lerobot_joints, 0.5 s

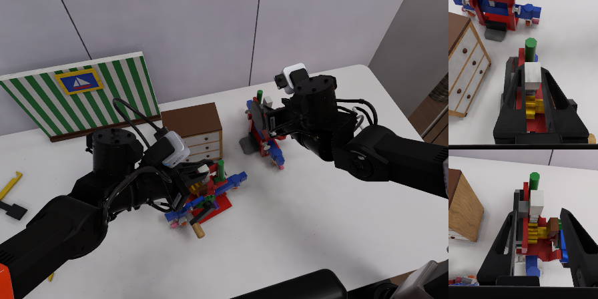R joints 27 97 -65 -2 -18 9, 420 -184 187, 87 8 -49, 10 -99 2, 40. L joints -37 102 -68 -1 -30 21, 317 1 169, 27 -83 -49, -95 -31 0, 14. Camera 58 25 663, 51 -13 -85, -26 -97 0
{"right_j1.pos": 26.5, "right_j2.pos": 97.1, "right_j3.pos": -65.0, "right_j4.pos": -2.4, "right_j5.pos": -18.4, "right_j6.pos": 8.6, "right_grip.pos": 43, "left_j1.pos": -36.7, "left_j2.pos": 101.6, "left_j3.pos": -68.0, "left_j4.pos": -1.3, "left_j5.pos": -29.9, "left_j6.pos": 21.3, "left_grip.pos": 15}

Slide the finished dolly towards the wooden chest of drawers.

{"right_j1.pos": 25.3, "right_j2.pos": 99.5, "right_j3.pos": -66.3, "right_j4.pos": -2.9, "right_j5.pos": -16.9, "right_j6.pos": 9.9, "right_grip.pos": 34, "left_j1.pos": -37.1, "left_j2.pos": 101.7, "left_j3.pos": -68.5, "left_j4.pos": -0.2, "left_j5.pos": -29.5, "left_j6.pos": 20.9, "left_grip.pos": 0}
